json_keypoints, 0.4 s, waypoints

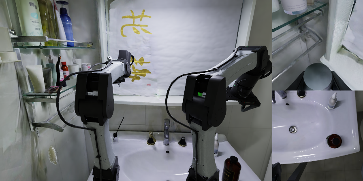R 194 -326 419, 46 -1 -89, -6 -100 -1, 98. L 397 232 492, 71 61 -36, 64 -76 -3, 30. Camera -402 19 665, 96 7 -28, 7 -100 -1
{"right": {"points": [138.6, -324.4, 525.1, 197.0, -267.1, 419.3, 190.5, -385.1, 417.8]}, "left": {"points": [312.3, 159.6, 535.4, 413.1, 213.5, 491.4, 381.2, 251.4, 492.6]}}

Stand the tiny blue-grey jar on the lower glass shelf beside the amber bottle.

{"right": {"points": [138.7, -324.5, 525.0, 197.1, -267.2, 419.1, 190.7, -385.2, 417.7]}, "left": {"points": [278.7, 238.0, 580.2, 335.5, 337.0, 541.9, 317.4, 345.4, 542.0]}}
